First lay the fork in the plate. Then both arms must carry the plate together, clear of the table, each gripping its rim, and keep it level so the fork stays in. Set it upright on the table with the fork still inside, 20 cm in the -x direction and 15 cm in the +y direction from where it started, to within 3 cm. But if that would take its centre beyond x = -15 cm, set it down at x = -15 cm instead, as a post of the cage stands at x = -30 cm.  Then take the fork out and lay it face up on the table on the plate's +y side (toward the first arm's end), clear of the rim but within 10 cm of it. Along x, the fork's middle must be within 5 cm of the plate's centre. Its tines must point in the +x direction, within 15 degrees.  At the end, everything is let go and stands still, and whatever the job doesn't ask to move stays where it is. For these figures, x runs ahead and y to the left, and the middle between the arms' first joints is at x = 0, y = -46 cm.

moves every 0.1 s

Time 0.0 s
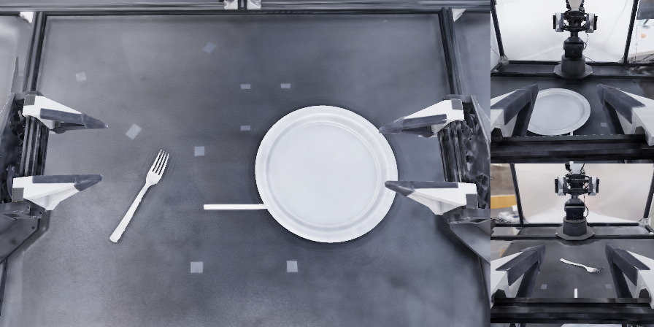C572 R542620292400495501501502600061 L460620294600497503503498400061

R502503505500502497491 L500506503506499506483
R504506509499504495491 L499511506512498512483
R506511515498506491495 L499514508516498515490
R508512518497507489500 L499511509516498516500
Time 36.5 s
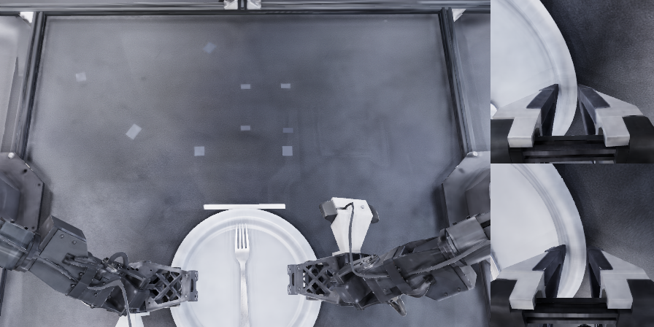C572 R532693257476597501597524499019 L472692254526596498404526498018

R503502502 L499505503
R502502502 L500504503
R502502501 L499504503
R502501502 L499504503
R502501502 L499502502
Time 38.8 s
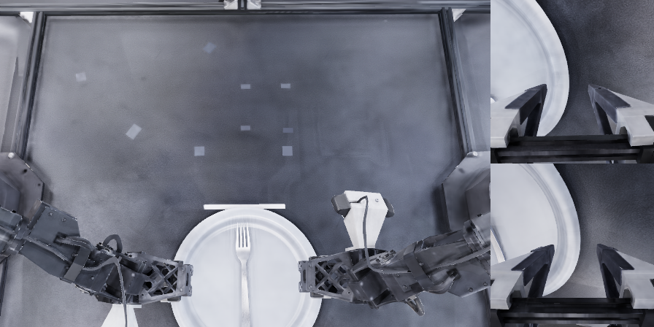C572 R536684258477597502597523500043 L470685256519598491402519501043

R519460497 L534472501480499503500
R517469497 L532480499484499501500
R520474498 L535488499484499503500
R523475499 L540492498482500504500
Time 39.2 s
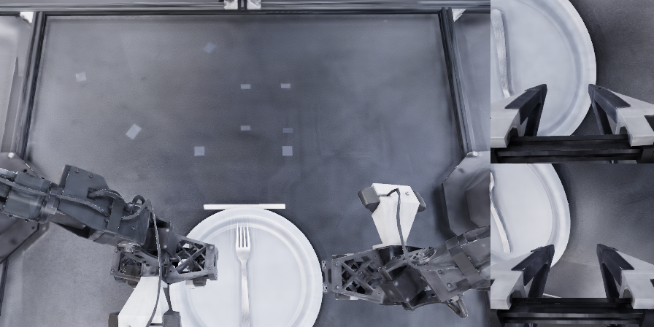C572 R543673258477597502597523501043 L479681256513595472401513499043

R521477498 L544495501480500505500
R516482499 L545496504480500505500
R509490499 L533495502486500502500
R504495499 L529495500487500501500
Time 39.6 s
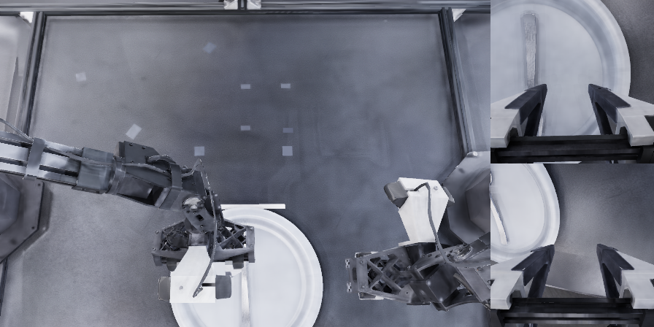C572 R549667258476597502597524501043 L490682258505589454400505497043

R501498499 L528495499488500501500
R499499498 L527496500489501501500
R499500498 L525495501490500501500
R499500498 L517493500494500499500
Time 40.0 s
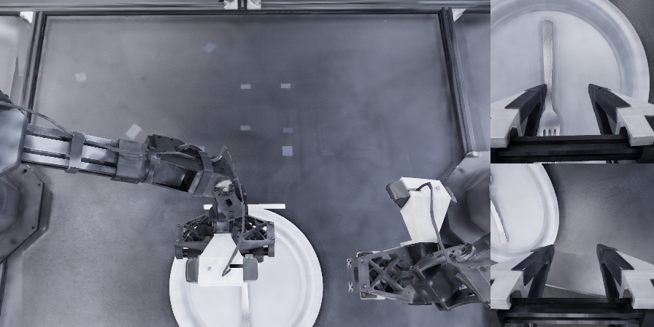C572 R549667258476597502597524500043 L496683258501583444400500498043

R499500498 L514494499495500499500
L514496498495501498500
L513498499494501499500
L514497500494500499500
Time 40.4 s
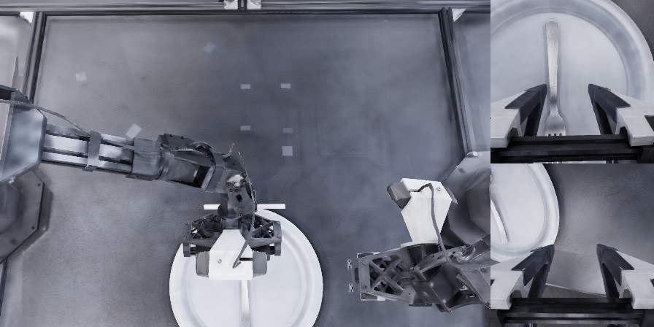C572 R549667258476597502597524500043 L498685258499580440400498499043

L513497501494500499500
L513497500494500499500
L511495500496500498500
L510492500497500497500
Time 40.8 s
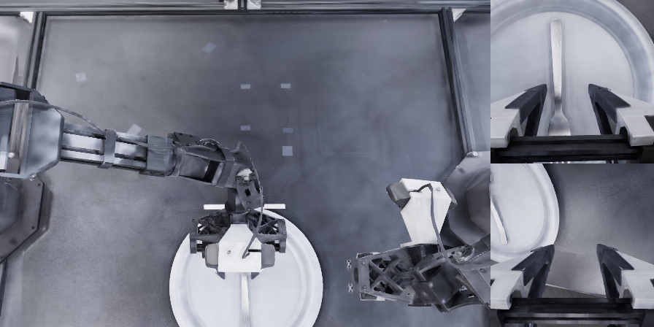C572 R549667258476597502597524500043 L499687259497576436400496499043

L508491500499500497500
L508491499499500497500
L508491499499500497500
L508491499499500497500
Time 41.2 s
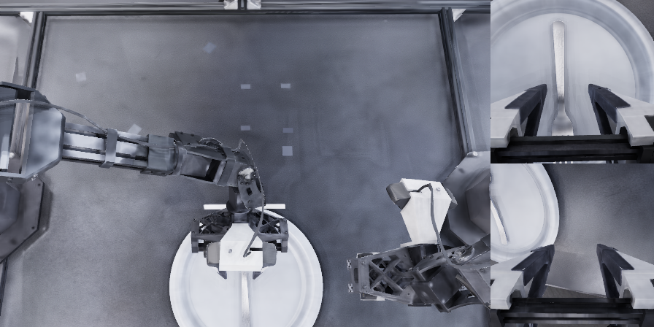C572 R549667258476597502597524500043 L500686258498576435400497499043

L505492499
L503495500
L502496499
L502497500
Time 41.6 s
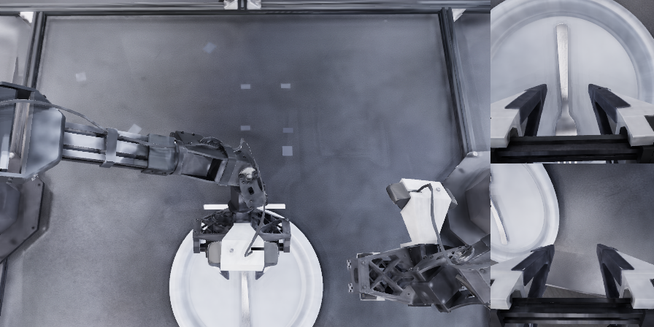C572 R549667258476597502597524500043 L501685258499576435400498500043

L502497500
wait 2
L501498501
hold
L499502499500499500500
L498505499
L499506499501498499500
L497509499
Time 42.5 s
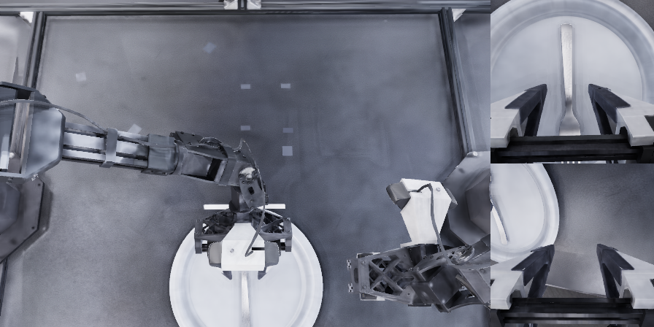C572 R549667258476597502597524500043 L502686258501576435400500498043

L496511497
L495510497500499501500
L494512497
L494513497
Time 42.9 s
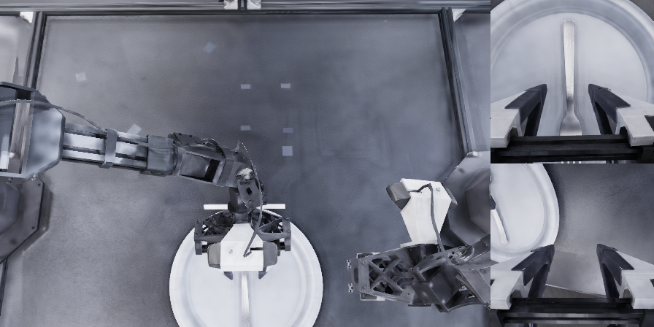C572 R549667258476597502597524500043 L503687258503576435400501497043

L494513497
L495515498
L494518497500499503500
L494518497500499503500
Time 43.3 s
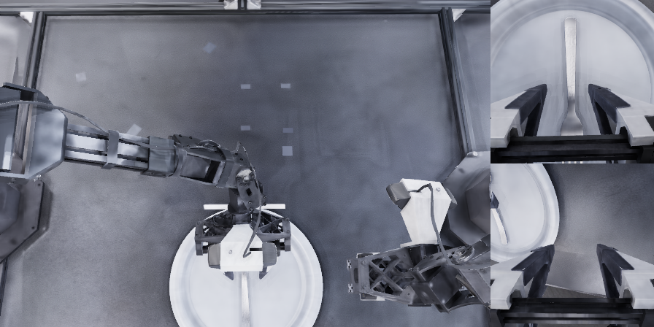C572 R549667258476597502597524500043 L503689258504576435400502496043

L493518497500500503500
L493518497500501503500
L493517497500500503500
L494516498
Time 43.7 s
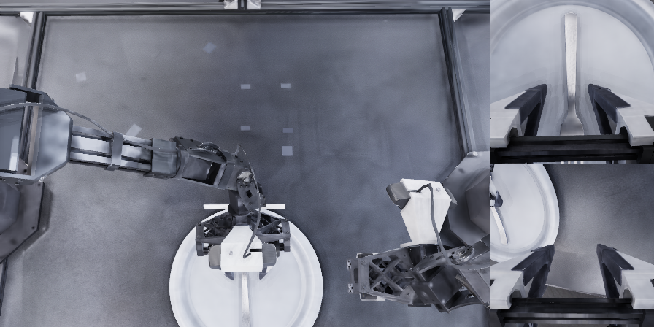C572 R549667258476597502597524500043 L503691258504576435400502496043

L493518498501500503500
L493517498501501503500
L492518497500501503500
L493518498500500503500
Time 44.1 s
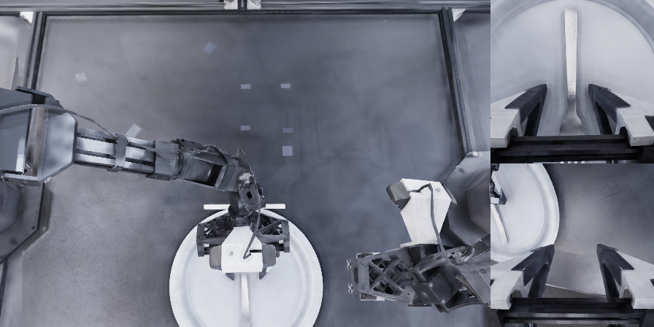C572 R549667258476597502597524500043 L503693258504576435400502496043

L493517498500500503500
L500500500500500500500
L500500500
L499502500
L499502500
